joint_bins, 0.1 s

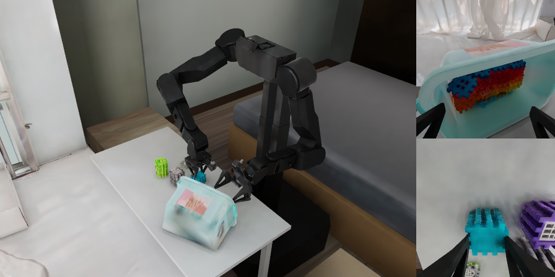R joints -67 6 105 -78 -63 18 68, 373 51 50, 0 1 -100, 99 14 0, 44. L joints -9 -13 10 111 14 -5 -32, 414 296 139, 94 -1 -33, -2 -100 -2, 99. Camera 1037 1097 1081, -47 -68 -56, -83 56 0

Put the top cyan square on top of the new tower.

127 129 127 125 127 127 130 95 128 128 128 128 128 128 128 253
